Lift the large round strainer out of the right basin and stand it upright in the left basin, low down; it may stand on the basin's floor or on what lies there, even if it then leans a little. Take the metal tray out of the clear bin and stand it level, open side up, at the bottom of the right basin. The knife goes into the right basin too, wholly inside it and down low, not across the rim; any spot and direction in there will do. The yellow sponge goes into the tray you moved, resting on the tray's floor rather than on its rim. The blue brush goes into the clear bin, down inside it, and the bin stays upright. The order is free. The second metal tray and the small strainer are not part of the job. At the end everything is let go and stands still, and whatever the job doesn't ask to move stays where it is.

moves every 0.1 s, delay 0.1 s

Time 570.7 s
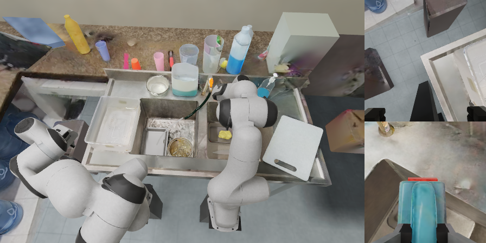C560 R579775449496598519590495544020e560655351 L361723335500600500543500590078e453643264

R467488465501497501500
R466487465501497501500
R464487466502497500500
R460486465502497500500
R466488470
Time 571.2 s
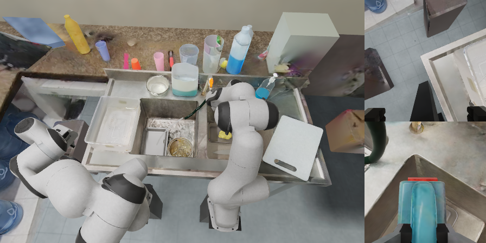C560 R567773439494598519587496549020e556649344 L361723335500600500543500590078e453643264

R464487471501499500500
R463486471501499500500
R459486471501498501500
R465487475
R463487476502499501500
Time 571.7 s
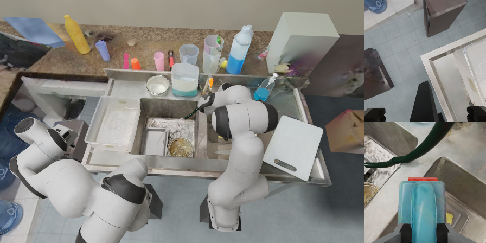C560 R553771431493598518584496554020e553645338 L361723335500600500543500590078e453643264

R462486477502499500500
R458486476501498500500
R464487479
R463487481501499501500
R462486482502499501500
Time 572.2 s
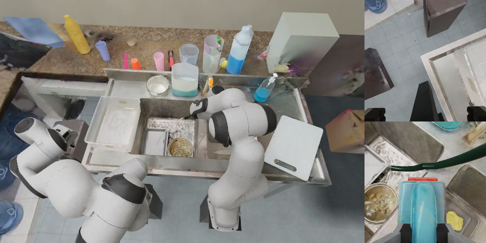C560 R539769425492598518582496558020e549642333 L361723335500600500543500590078e453643264

R458486482502499500500
R465487484
R462487485501499501500
R462487487501499501500
R458486487501499501500
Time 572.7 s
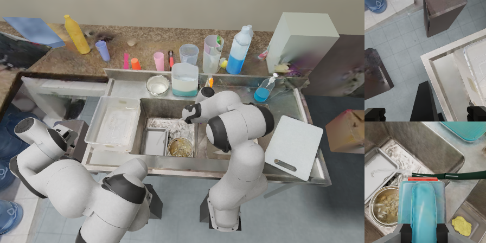C560 R524766420492598518579495561020e546640329 L361723335500600500543500590078e453643264

R465488488
R463487489500499501500
R461487490500499501500
R457486491500499501500
R464487493499499500500
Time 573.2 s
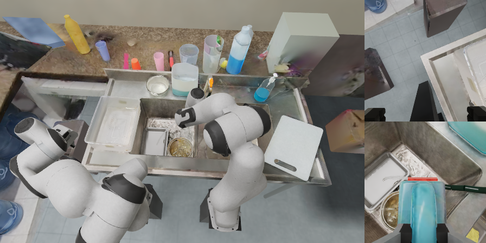C560 R510764417491598519576495564020e543640327 L361723335500600500543500590078e453643264

R462487493499499500500
R460486494499499500500
R456486494499499500500
R463488495
R462488495499499500500
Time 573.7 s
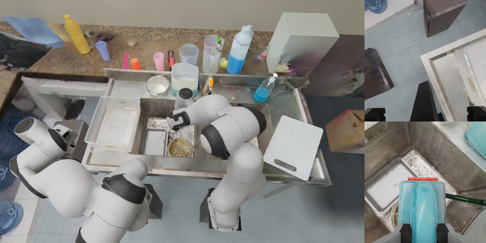C560 R495760414490598519573495568020e540640325 L361723335500600500543500590078e453643264

R461489495499499500500
R456490495499499500500
R462492497
R460493497498499500500
R459494498498499500500
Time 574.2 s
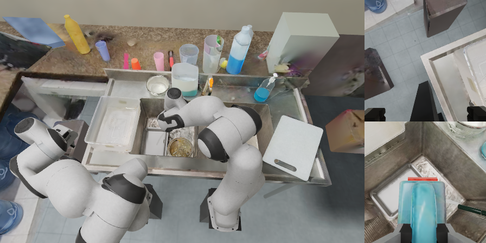C560 R480756411489598519571495571020e537640324 L361723335500600500543500590078e453643264

R455494499499499500500
R461496500
R459496499499499499500
R458495499499499499500
R453494499499498499500
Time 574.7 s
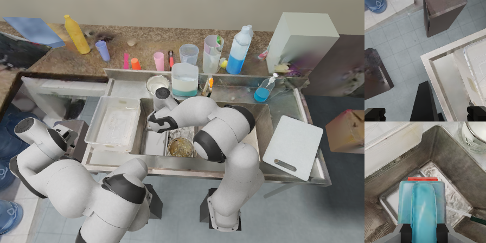C560 R466754409488598518568495574020e533641324 L361723335500600500543500590078e453643264

R460495499
R459495499499499500500
R457495500499499499500
R453495500499499499500
R460496501
